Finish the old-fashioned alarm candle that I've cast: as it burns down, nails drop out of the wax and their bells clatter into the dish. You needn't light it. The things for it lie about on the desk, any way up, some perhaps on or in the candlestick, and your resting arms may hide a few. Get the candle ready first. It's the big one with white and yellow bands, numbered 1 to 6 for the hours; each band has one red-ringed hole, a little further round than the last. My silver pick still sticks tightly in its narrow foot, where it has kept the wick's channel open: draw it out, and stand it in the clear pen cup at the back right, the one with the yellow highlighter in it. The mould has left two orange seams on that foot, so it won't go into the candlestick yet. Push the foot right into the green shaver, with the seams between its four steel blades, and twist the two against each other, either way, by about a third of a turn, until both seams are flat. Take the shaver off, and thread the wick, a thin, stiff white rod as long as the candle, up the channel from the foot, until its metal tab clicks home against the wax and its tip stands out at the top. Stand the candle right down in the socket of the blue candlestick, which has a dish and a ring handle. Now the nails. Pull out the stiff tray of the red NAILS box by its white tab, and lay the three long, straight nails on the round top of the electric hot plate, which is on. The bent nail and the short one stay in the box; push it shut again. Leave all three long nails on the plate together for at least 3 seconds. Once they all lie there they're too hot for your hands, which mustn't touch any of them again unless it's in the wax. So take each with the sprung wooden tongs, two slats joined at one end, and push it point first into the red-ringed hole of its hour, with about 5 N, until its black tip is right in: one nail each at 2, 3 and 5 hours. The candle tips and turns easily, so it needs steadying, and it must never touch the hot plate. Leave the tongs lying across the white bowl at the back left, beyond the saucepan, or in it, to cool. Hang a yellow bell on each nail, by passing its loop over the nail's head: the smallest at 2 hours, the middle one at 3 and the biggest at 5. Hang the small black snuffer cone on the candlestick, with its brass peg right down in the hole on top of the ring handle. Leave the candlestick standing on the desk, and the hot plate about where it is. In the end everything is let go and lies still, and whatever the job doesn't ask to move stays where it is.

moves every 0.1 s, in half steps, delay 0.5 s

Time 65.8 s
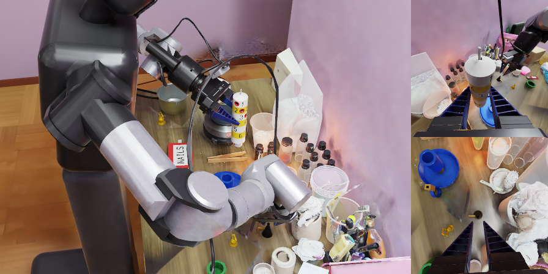C542 R543762457502591541600500495025e496669392 L527718511579536451448498415040e432691598

R500512504500512500500
R497520508500524500500
R489520505501518502500
R491518504501506502500
R496516504
R496516504
R497514504
R496514502498502501500
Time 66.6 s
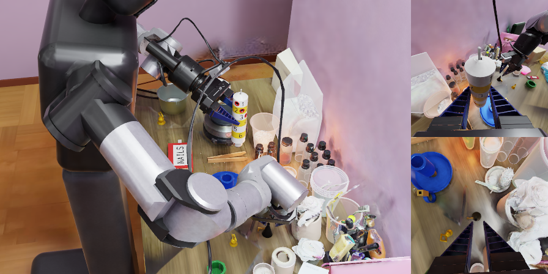C542 R544764458507591541599500484025e495670392 L527718511579536451448498415040e432691598

R498514501
R499512503
R500508500500502500475
R499504498500500500475
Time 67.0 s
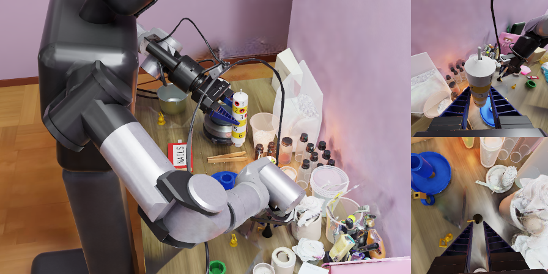C542 R544767459507591541599500483025e495672393 L527718511579536451448498415040e432691598

R496504497500500500488
R496504497500500500491
R496504497500502500491
R496504497500502500491
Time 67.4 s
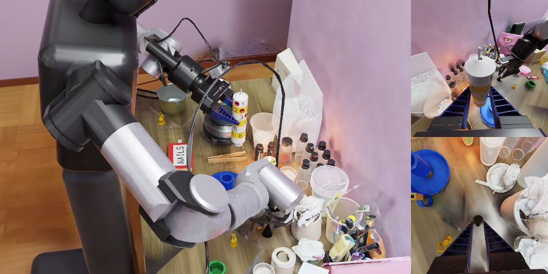C542 R544768460507591541598500482012e496673394 L527718511579536451448498415040e432691598

R497504499
R497504499
R496502497
R496502497
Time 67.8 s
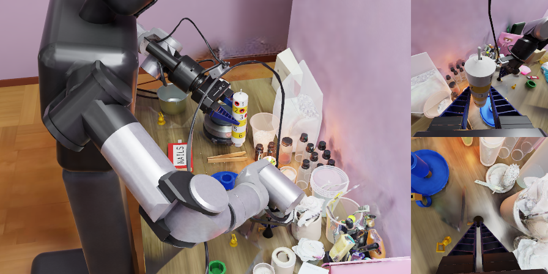C542 R544769460508591541598500482010e495673394 L527718511579536451448498415040e432691598

R496504497
R497504499
R497502499
R496502497
R498484501
R500468504
R505472506
R507486505
R503496501
R503496501
R503496501
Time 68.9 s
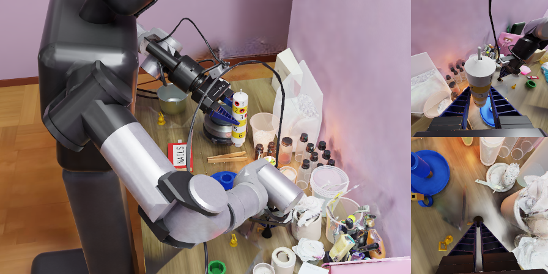C542 R543766459507591540598500481010e495672394 L527718511579536451448498415040e432691598

R503496501
R503496501
hold
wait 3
R480486483509500496491
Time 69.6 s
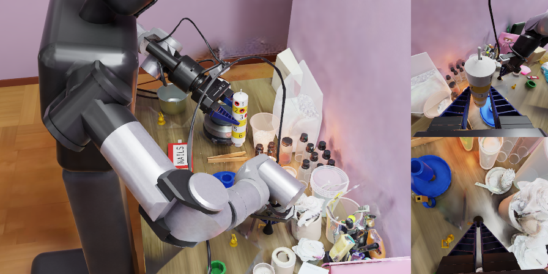C542 R544765460508591541598500481010e494670391 L527718511579536451448498415040e432691598

R461472466520500490491
R446472455522500491491
R465484475513500495491
R466486477513504494491
R454474471521506487491
R447480462519506488491
R444482470520512486491
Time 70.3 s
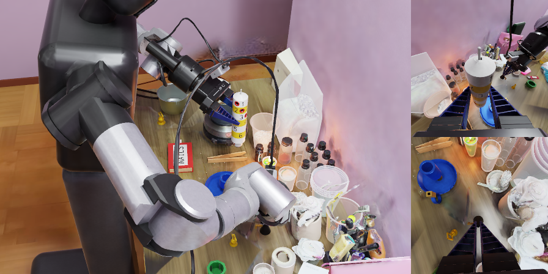C542 R538759455513585551598496482010e487666384 L527718511579536451448498415040e432691598

R440480470521518480491
R453492479512514489491
R462500490506520490491
R462496501508528480491
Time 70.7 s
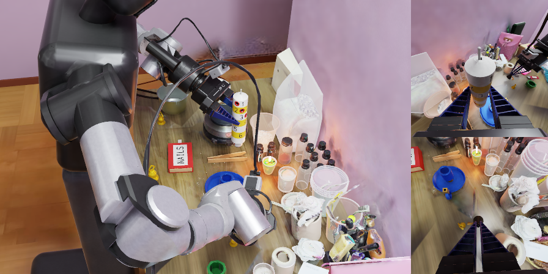C542 R531755449521577560597491478010e475658374 L527718511579536451448498415040e432691598

R446510518503532487491
R457518531496536493491
R476518555491534500491
R483522569488530508491
